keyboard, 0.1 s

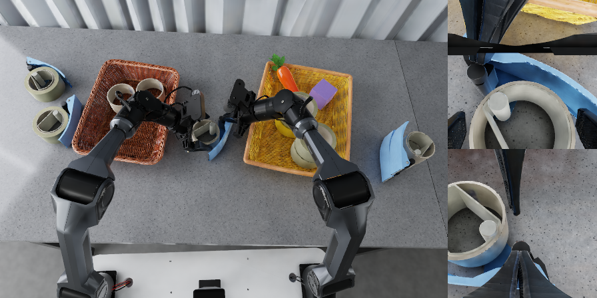R 42 801 452, -65 73 21, 30 -1 95, 0. L -20 818 413, 71 70 7, 9 1 -100, 96. Camera 868, 4 92 40, 100 -4 0

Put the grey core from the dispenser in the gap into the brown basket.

L> x1
